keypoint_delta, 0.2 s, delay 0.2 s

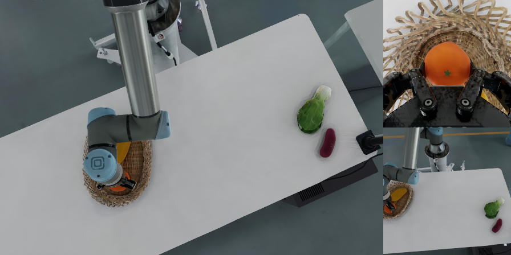R -252 1038 -31, -7 98 -16, -90 0 43, 69. Camera 1073, 0 99 15, 100 0 0

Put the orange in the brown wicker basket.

R500500500517500493483500507
